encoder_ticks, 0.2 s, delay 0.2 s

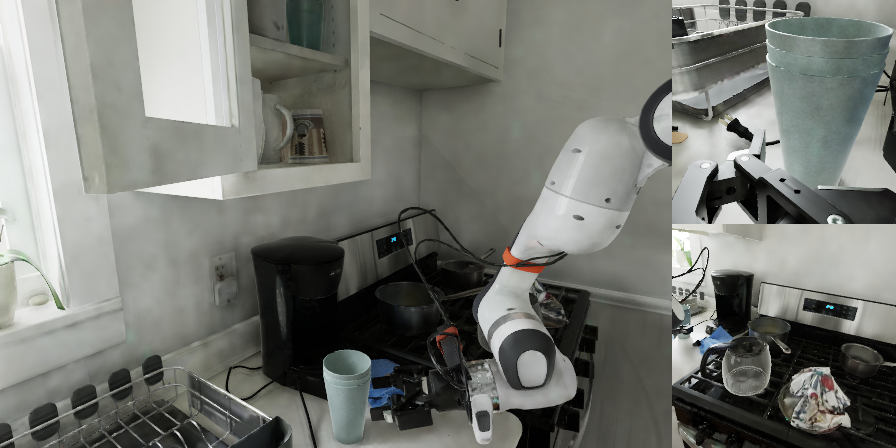R joints -6 10 6 -153 136 114 11, 528 155 81, 74 64 -18, 65 -76 0, 87. Camera 91 625 538, 73 -66 -19, -67 -74 -2
1982,2165,2121,312,3595,3344,2178,87

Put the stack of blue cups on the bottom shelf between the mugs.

2015,2239,2146,416,3636,3403,2175,87
